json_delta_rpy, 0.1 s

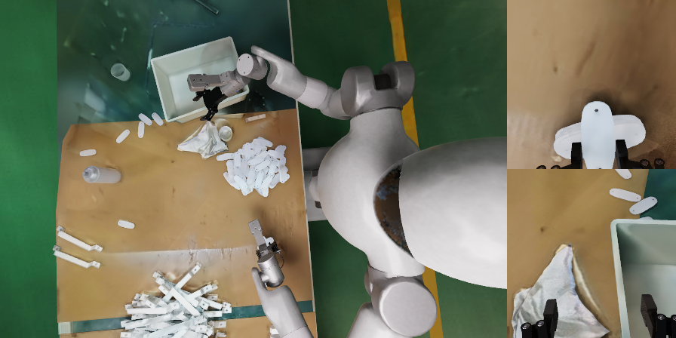R 460 -320 204, 77 22 -60, 28 -96 1, 71. L 253 243 29, 0 0 -100, -93 -37 0, 29. Camera 287 -31 994, 0 -7 -100, -100 7 0

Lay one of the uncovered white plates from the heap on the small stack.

{"left": {"rotation": {"roll": 0.1, "pitch": 0.1, "yaw": 0.0}, "grip": 0.58}}
